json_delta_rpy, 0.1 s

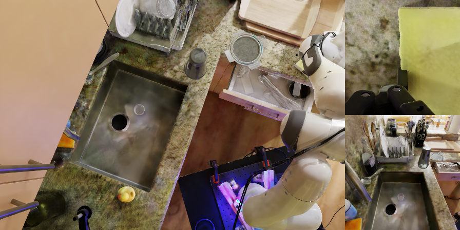R 500 -429 177, 0 0 -100, -48 88 0, 58. Camera 274 299 1387, 16 -4 -99, -28 -96 0

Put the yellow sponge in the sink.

{"arm": {"position": {"x": 0.4, "y": 1.7, "z": 2.6}, "grip": 0.19}}
